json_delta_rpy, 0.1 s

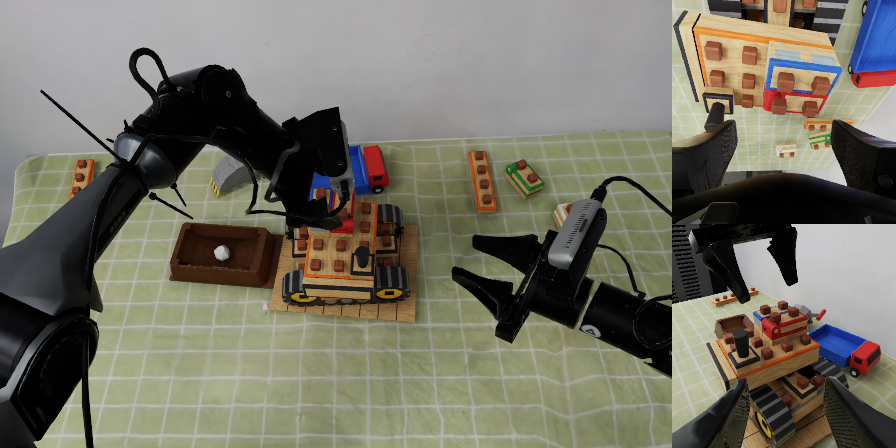R 292 -134 191, 55 81 -20, 83 -56 0, 46. L 386 37 198, 11 -48 -87, 99 11 6, 77. Camera 13 -3 711, 54 5 -84, 1 -100 -5

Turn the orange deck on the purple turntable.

{"right": {"grip": 0.45}, "left": {"position": {"x": -7.0, "y": -2.0, "z": 2.0}, "rotation": {"roll": 0.9, "pitch": 0.8, "yaw": 3.8}, "grip": 0.74}}
